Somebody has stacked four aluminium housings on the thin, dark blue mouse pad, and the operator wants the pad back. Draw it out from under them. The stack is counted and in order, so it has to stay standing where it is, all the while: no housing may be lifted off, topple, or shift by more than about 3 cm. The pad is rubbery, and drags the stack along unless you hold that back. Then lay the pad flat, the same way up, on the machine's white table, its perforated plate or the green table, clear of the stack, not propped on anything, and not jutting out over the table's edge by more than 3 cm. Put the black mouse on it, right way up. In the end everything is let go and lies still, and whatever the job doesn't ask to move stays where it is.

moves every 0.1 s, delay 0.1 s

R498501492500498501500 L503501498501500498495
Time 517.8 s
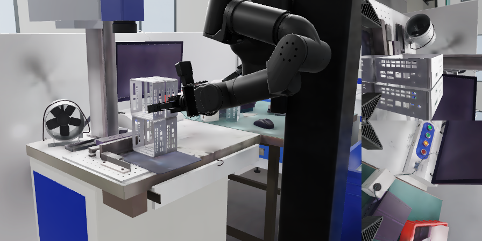C514 R551573729424559529536500593108e644547640 L478571572440527575578499562108e572518467

R496501484500495502500 L505502495503501495495
R494503473499492503484 L509505492504501492484e482486482
R493504466499490503484 L510507489505501491486e475482477
R493506463499489503487 L514508490505503491490
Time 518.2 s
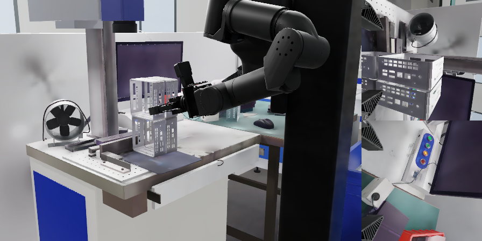C514 R549573721420556522527501596102e646547637 L481571570443527577578489562099e569515464

R494506464498489503481 L513508489504502490482
R494506464498490503486 L512507489505501490486e486484488
R493505464499490504490 L512506489505501491489e483485487
R494505473499492503500 L511508492503502493500
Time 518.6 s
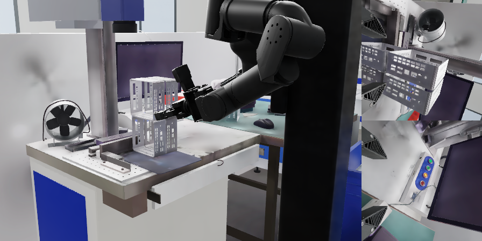C514 R546574707415552508512503599082e649547631 L485573566448527581577473558081e564509459

R494507473499493502488 L510507492503501492487
R492506468499491503488 L510506491505501491487
R491509463498490503491 L512507490505502491490
R494507474499493502500 L508507492503501493500
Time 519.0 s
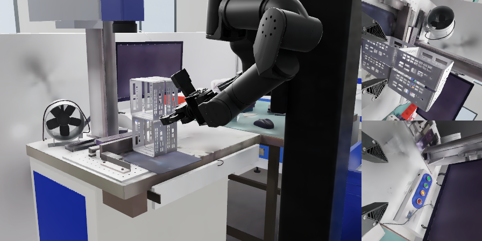C514 R543575695412548497499504600071e651547627 L490575563453527584574460554068e561506457

R493508474499493502490 L507507492503501493489
R491509469499492502491 L509507492505501491490
R490512464498491502493 L510510491505501490492
R493508474499493502500 L507507493503501494500
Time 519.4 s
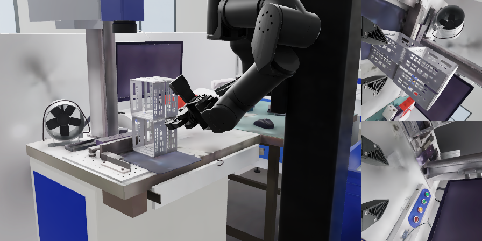C514 R539578683412545487488505599062e652548624 L493577560458526587569447550058e559504456

R493509474499494502492 L507508494503501494491
R491511469499493502492 L508510494505501491491
R489513464498491503494 L509512493505502490493
R493510475498494502500 L506508495504502493500
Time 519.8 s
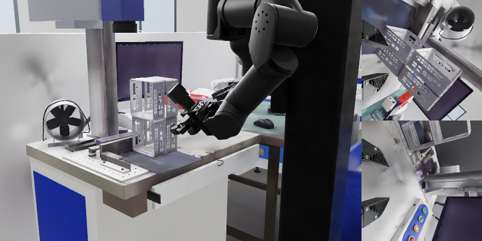C514 R535581671412541477477505597055e652548622 L496580558462525589563437545050e557503455

R493511476499494501493 L506508495504501493493
R490511471500493502493 L507511495505501491493
R488513465498492503495 L508513494505502490495
R491510475498494502500 L505509496503501493500
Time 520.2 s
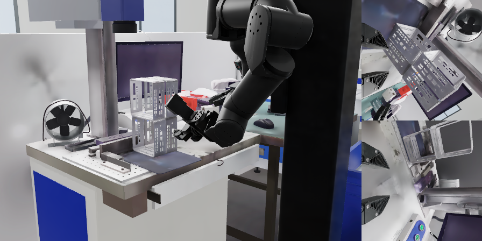C514 R532585660413539469468504595049e651550620 L499584556467522592556426538043e554505454

R491510477499494502494 L505510497503501493495
R489511472500493502494 L506512497505502491495
R487513467499492502500 L506514495506502491500
R490508476499494502500 L504510497504501494500
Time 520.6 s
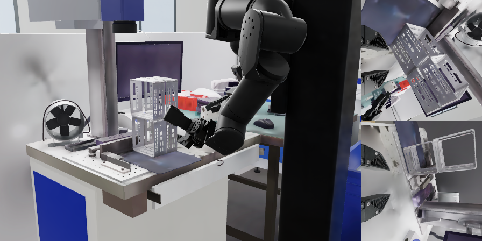C514 R528590649416536460459504591044e649551619 L501588554471519594548418532039e551507453

R490509477499495502494 L504511497504501493495
R488511472499493503495 L505512497505501491500
R486513466499492503500 L506516496505501490500
R490509478499495502500 L504511498504501493500
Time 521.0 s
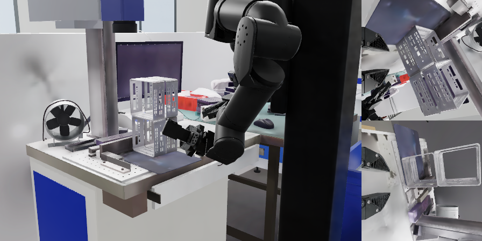C514 R524594638419533452450503587039e645554619 L503592553474516595538411525035e548511453

R489508478499495502494 L503512498504502493500
R487510473500494502494 L505514497505502491500
R485511467499492503500 L505517497505501491500
R489508477499495502500 L503512498504501494500
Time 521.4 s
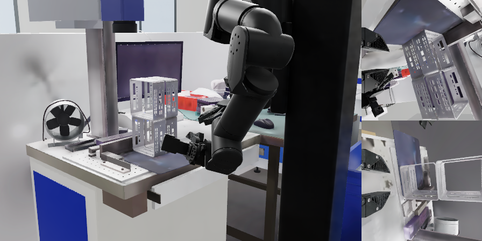C514 R520598628422530445443502582034e641556618 L505597552478511597528406518034e545516454

R488508479499495501495 L503513499504501493494
R484509474499494502495 L504516499505501491494
R481511469499493503500 L504519499506502490495
R488507479499495502500 L502513499504501493500
